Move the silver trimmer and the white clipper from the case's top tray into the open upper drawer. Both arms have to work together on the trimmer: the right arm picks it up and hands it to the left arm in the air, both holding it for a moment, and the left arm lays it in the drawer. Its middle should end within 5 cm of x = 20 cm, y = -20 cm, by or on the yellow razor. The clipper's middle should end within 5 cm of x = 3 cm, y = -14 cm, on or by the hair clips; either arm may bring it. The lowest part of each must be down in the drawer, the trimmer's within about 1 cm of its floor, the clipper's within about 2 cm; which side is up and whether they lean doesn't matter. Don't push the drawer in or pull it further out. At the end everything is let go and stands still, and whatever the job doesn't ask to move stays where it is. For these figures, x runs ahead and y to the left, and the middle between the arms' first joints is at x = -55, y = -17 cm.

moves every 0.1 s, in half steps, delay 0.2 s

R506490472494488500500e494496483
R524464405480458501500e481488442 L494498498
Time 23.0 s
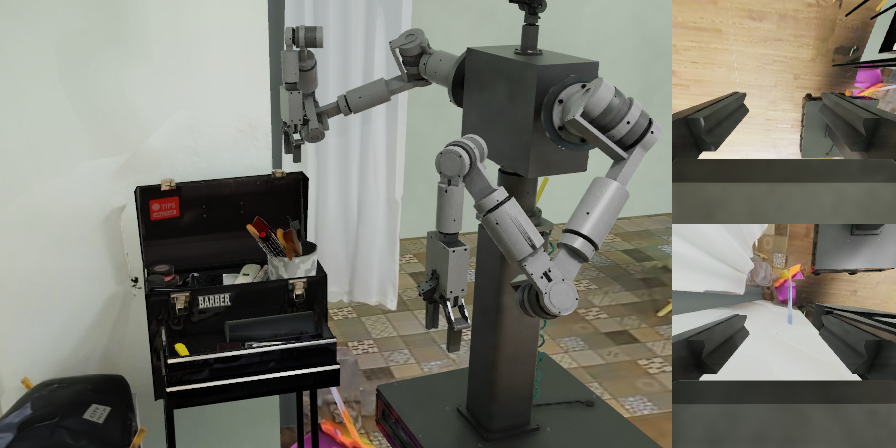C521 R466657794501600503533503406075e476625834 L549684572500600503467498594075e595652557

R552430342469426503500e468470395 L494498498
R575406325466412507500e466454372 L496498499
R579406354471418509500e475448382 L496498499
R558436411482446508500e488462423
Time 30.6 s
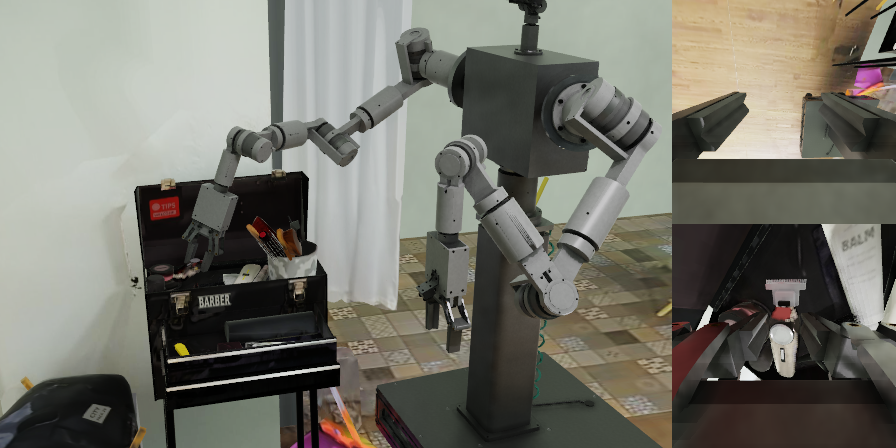C521 R408703711467594493587528459037e488629771 L549684572500600503467497594075e595652557

hold
hold
hold
hold
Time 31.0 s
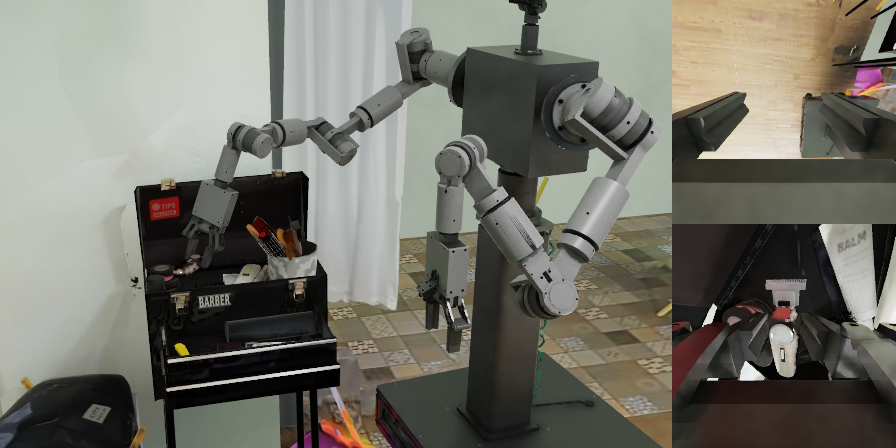C521 R408701710467594493587528459037e488629771 L549684572500600503467497594075e595652557

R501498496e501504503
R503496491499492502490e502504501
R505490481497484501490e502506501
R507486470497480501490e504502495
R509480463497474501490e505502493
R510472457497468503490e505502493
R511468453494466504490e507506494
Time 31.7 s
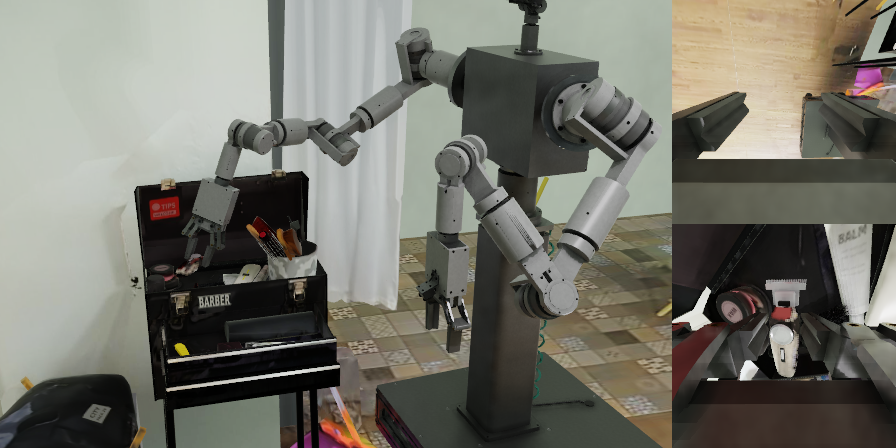C521 R409698705468594486592528473037e488629771 L549684572500600503467497594075e595652557

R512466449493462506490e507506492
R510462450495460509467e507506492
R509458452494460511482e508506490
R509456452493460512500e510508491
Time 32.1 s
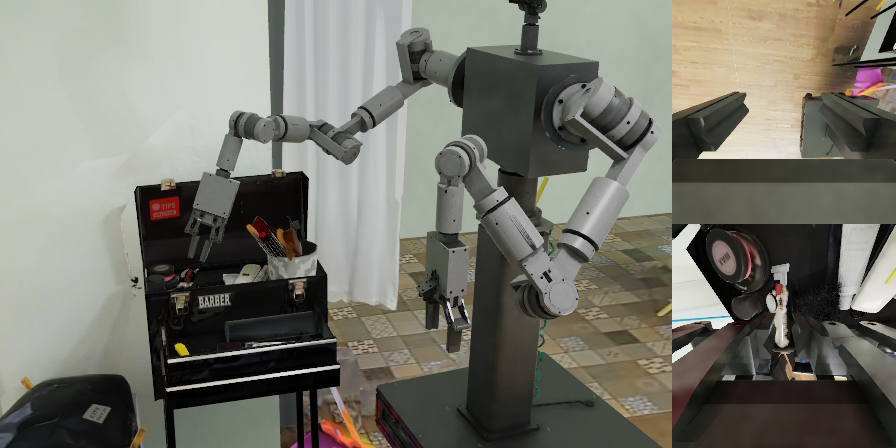C521 R411691694469591473595532500000e490630769 L549684572500600503467497594075e595652557

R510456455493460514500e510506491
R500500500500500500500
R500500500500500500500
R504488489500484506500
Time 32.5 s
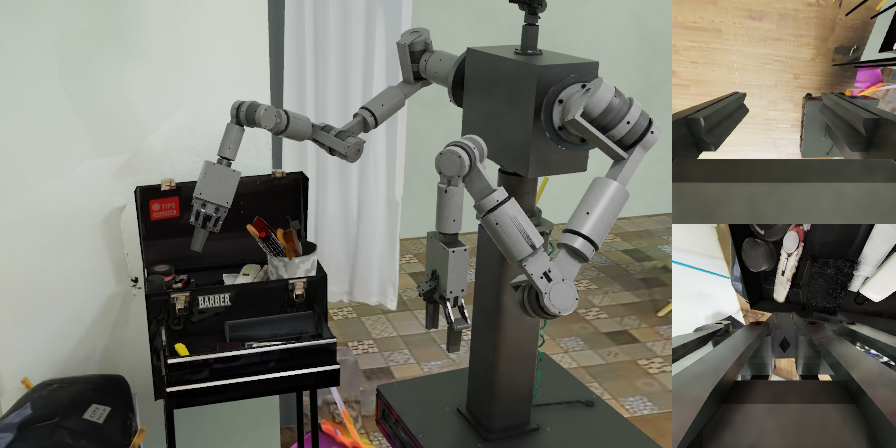C521 R412683687469588464591539516000e491631767 L549684572500600503467497594075e595652557

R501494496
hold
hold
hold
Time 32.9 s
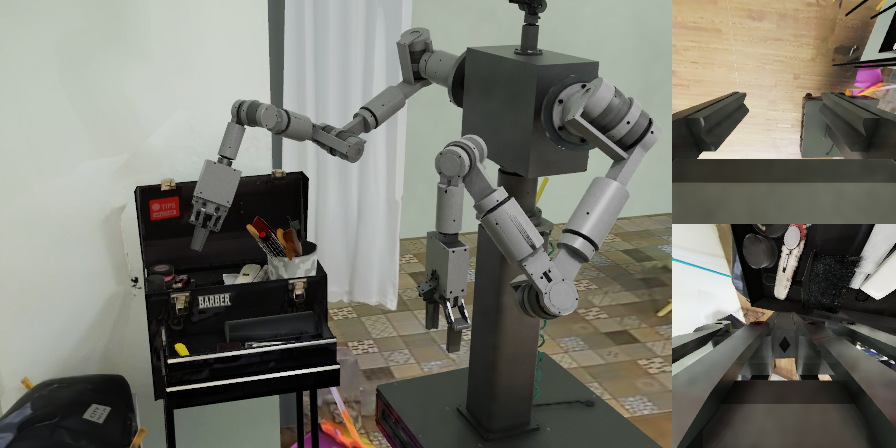C521 R413682685469587462589541522000e492632767 L549684572500600503467497594075e595652557

R497510509500504500540
R494516517502506501540
R492518521504506500540
R492518521504508500523
R493516519502508501510
R494516517502506501500e493506519
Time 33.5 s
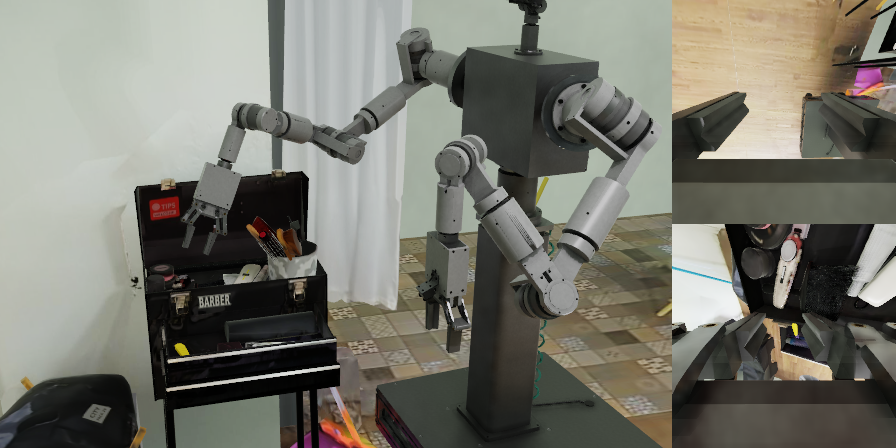C521 R411685689468588465590540518046e492633768 L549684572500600503467497594075e595652557

R493518519504506501500e491504520
R492518523504506501500
R492520521503508499500
R494518517503508499500
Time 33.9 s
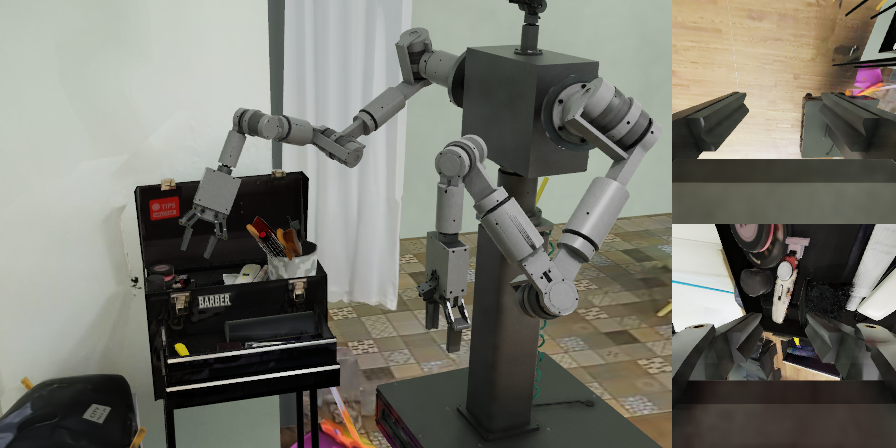C521 R410689694465589469590540514048e491634771 L549684572500600503467497594075e595652557

R494514517502506501500
R495516519504506501500
R494514517504506501500
R494512515502504501500
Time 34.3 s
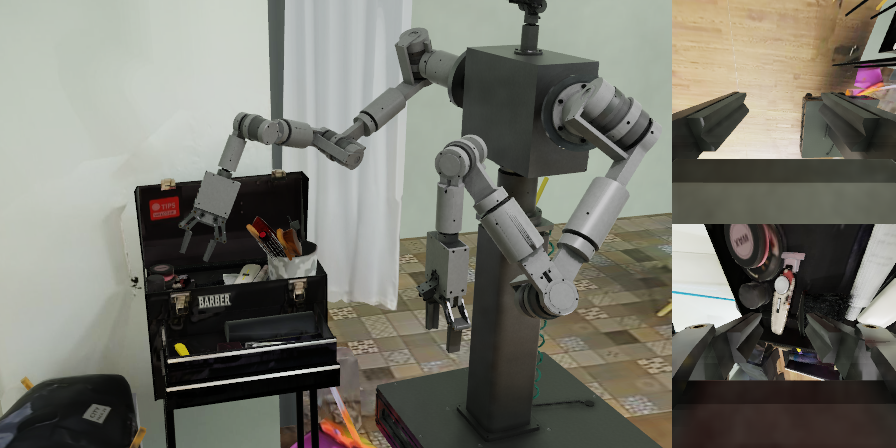C521 R409693697464589473591540510048e491636772 L549684572500600503467497594075e595652557

R494512515503504499500e493500514
R495512513503506499500e491498512
R497510509
R497508508
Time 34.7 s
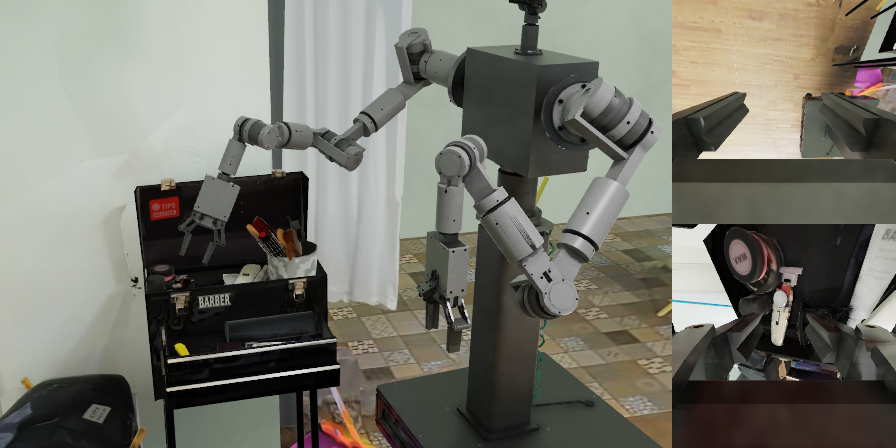C521 R407695700463589476591540507048e491636774 L549684572500600503467497594075e595652557

R497508509502504501500
R498508510
R499506508
R497506508500502500500
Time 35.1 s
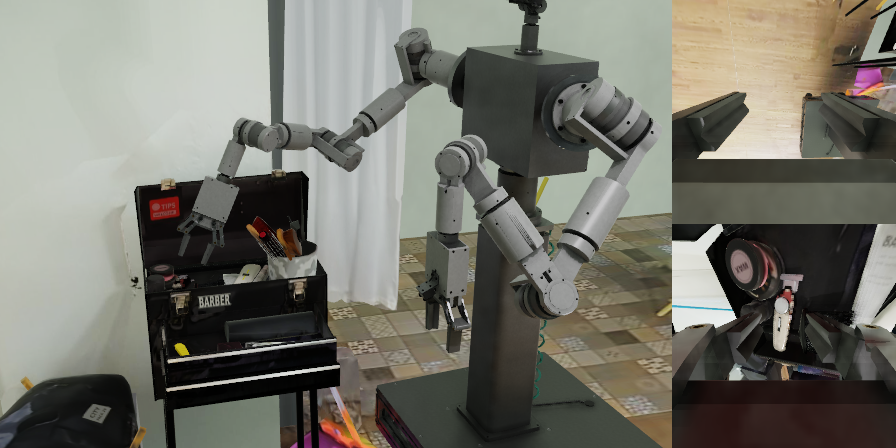C521 R407697702462590477591540505048e491637774 L549684572500600503467497594075e595652557

R498506506
R498506506502502501500
R498506506
R499504504500502500500
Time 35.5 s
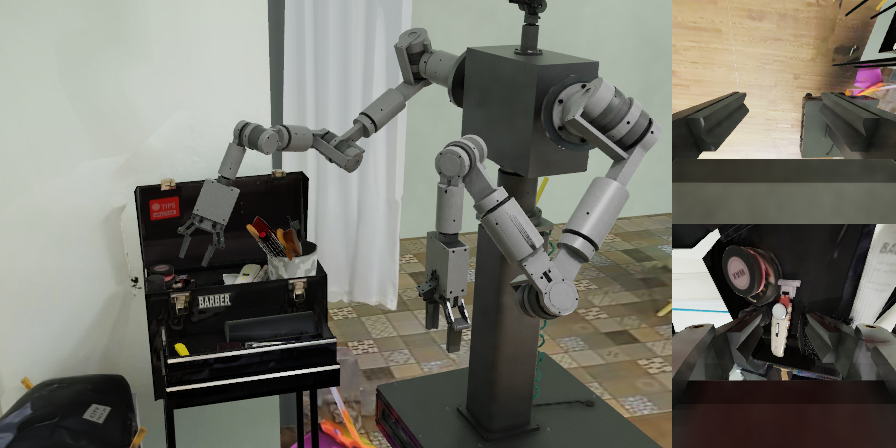C521 R406698703461590478591540504048e491637775 L549684572500600503467497594075e595652557

R499504504
R499504504
R499504504502502501500
R499504504
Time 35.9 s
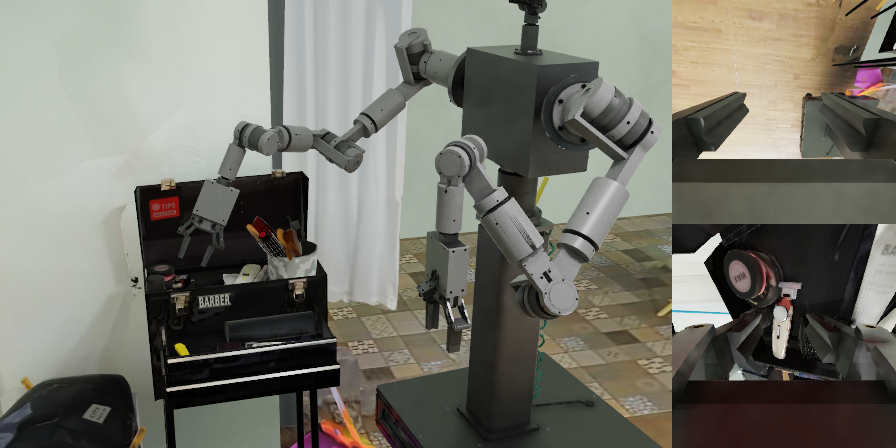C521 R406698704461590478591541504048e491637775 L549684572500600503467497594075e595652557

R499502504e493496508
R499502504e492496510
R498504506500502500500
R500504504
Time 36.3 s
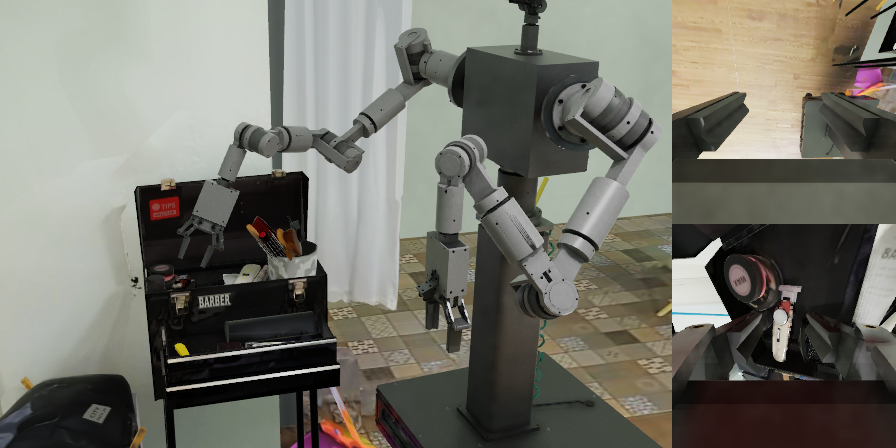C521 R405699705461590480591541503048e491637776 L549684572500600503467497594075e595652557

R500504504
R499504504501502498500
R499504504
hold
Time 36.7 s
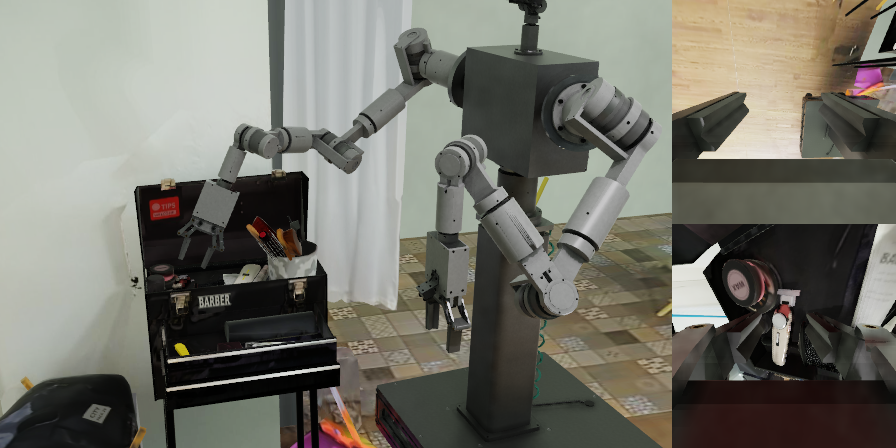C521 R406700706461590481592540502048e491638776 L549684572500600503467497594075e595652557

hold
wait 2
R494510498500502500500
R491522495500504500500
R491526497500506500500
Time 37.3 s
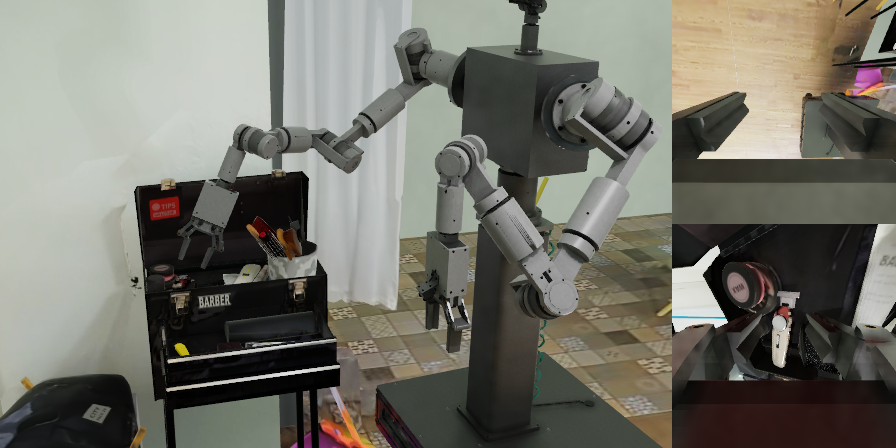C521 R405701706461590481592540501048e491637776 L549684572500600503467497594075e595652557

R491524495500506500500
R489524496
R489524494499504502500
R491522495499506502500
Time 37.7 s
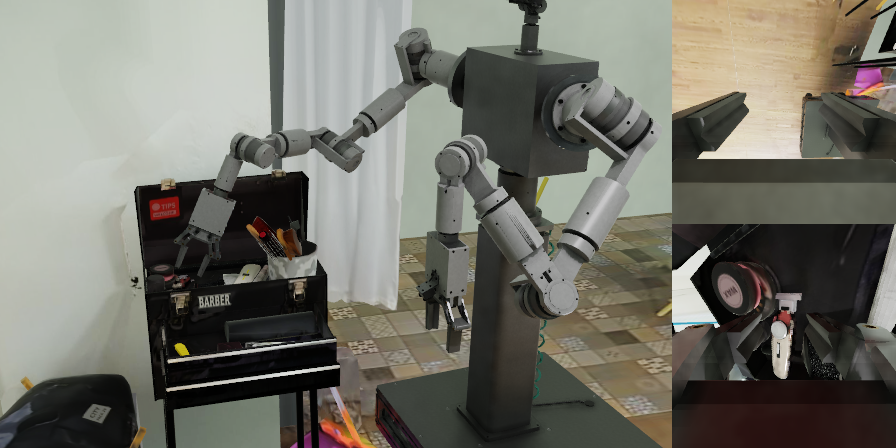C521 R402707705460590482592540497048e491636774 L549684572500600503467497594075e595652557

R492518497
R494512498
R494510498
R494510498
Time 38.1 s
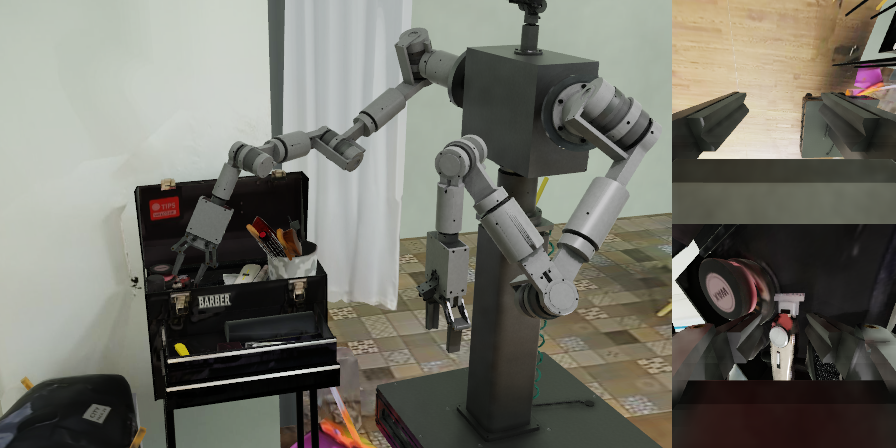C521 R401711705459590483591540494048e491635771 L549684572500600503467497594075e595652557

R495510496
R495510496
R496504499500500500460
R500500500500500500460
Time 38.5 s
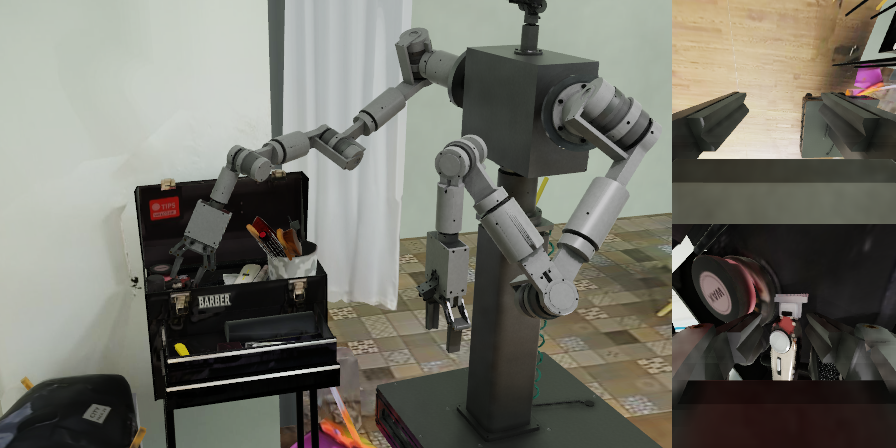C521 R399713704459590483591541494048e491633770 L549684572500600503467497594075e595652557

R500500500500500500460
R500500500500500500460
R500500500500500500460
R503490499
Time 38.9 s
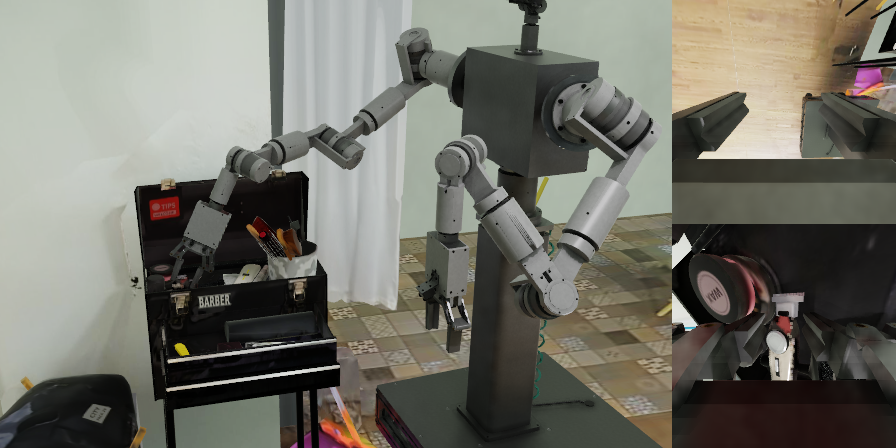C521 R399713705459590484591541494042e491633770 L549684572500600503467497594075e595652557

R505476498
R506472496e490496511
R503484497e490494509
R502486501
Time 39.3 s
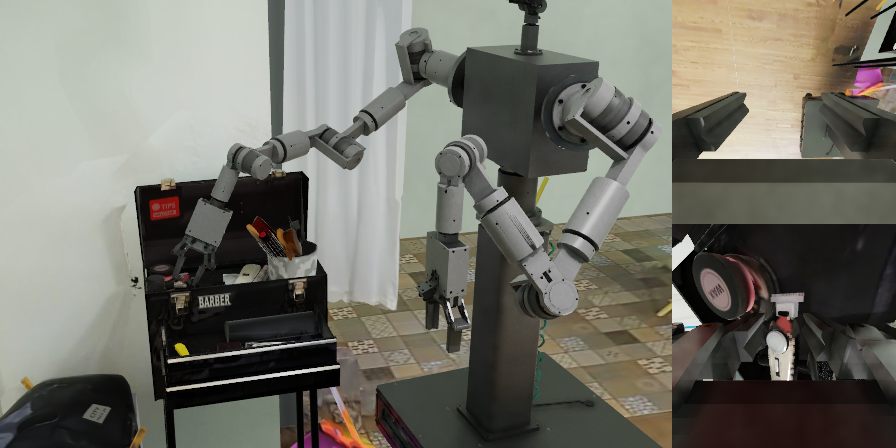C521 R401710704460590484591540495042e491633770 L549684572500600503467497594075e595652557

R502476501
R504472500
R504472500
R504472500
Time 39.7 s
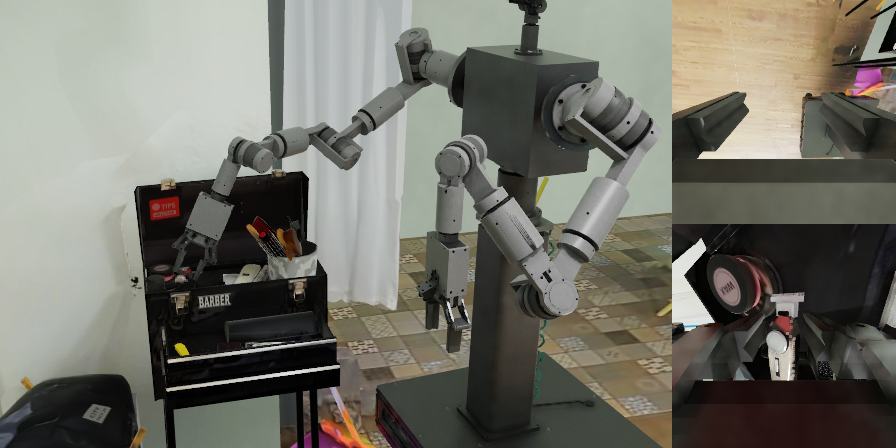C521 R402706704460590484592540495042e490632772 L549684572500600503467497594075e595652557

R504472500
R503480497
R501492498
hold
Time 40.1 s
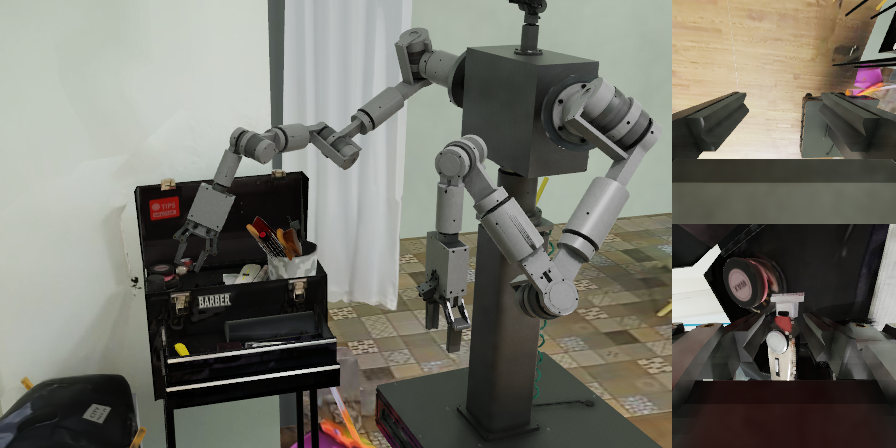C521 R403701704460590484591540495042e489632773 L549684572500600503467497594075e595652557

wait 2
R500494489497494501490e499502504
R498478465493478508490e499512515
R499456440489462519490e500524528
R505434423486450527490e503532537
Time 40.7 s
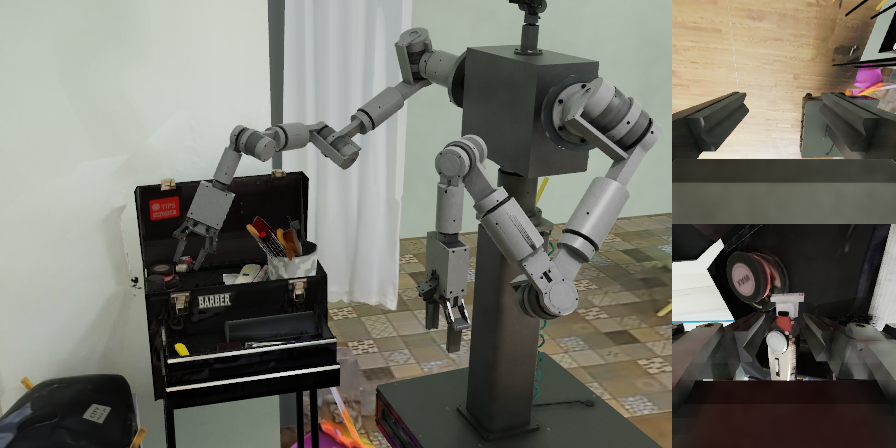C521 R402698700458588478590543501042e489634775 L549684572500600503467497594075e595652557

R515418418486444533490e506536543
R526410424484446537490e507538545
R533412440487452536490e507534545
R533426457489462530490e506526536
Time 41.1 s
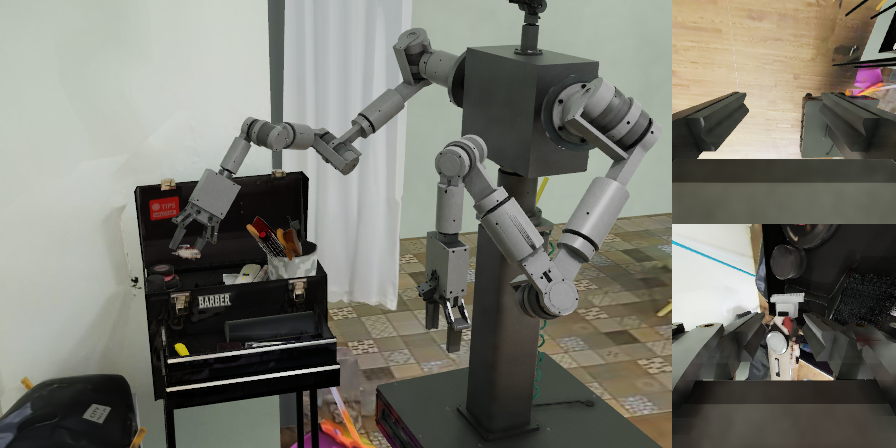C521 R405680682453573450570565530042e490640782 L549684572500600503467497594075e595652557

R524454477493478519490e504516523
R509484493498494506490e501506509
hold
hold
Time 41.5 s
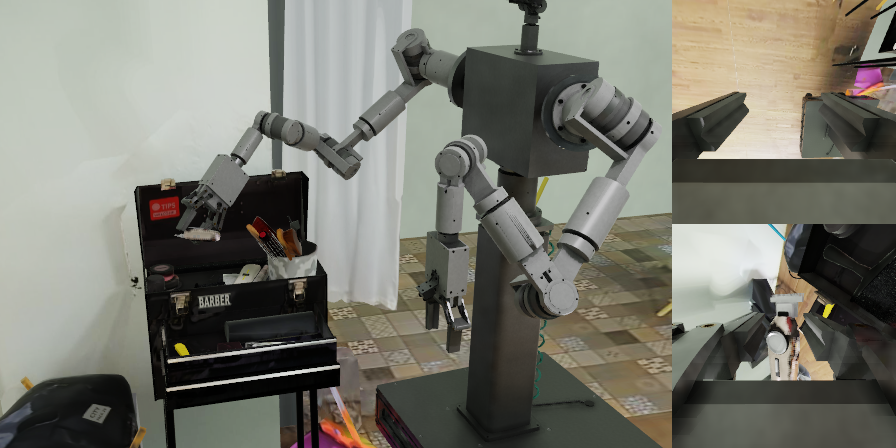C521 R410670676454564438553576538042e490644787 L549684572500600503467497594075e595652557

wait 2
L493500506502502501500e497500501
L473504520505506504500e491502507
L448508536507512509500e484502515
L422508555512518515500e477502521
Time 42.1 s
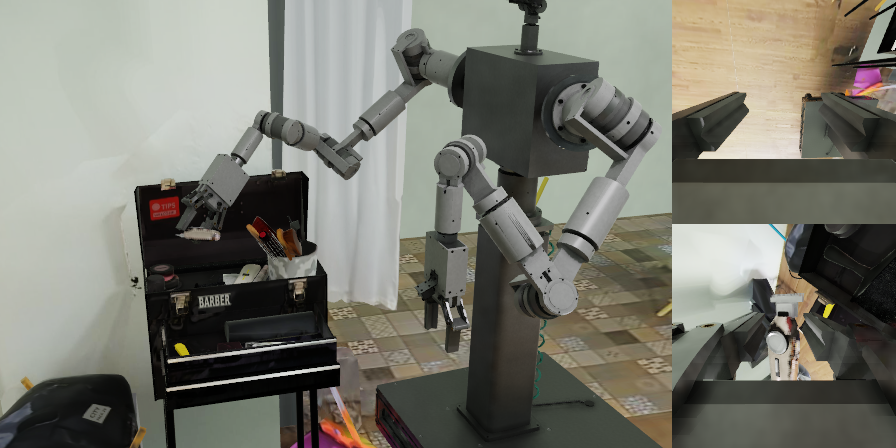C521 R410670676454564438554576538042e490644788 L546685573499600505469495595075e594652558

L400508570514524520500e471502528
L382506584514528524500e464502534
L367500594513532528500e460500541
L355494600512534532500e456498545
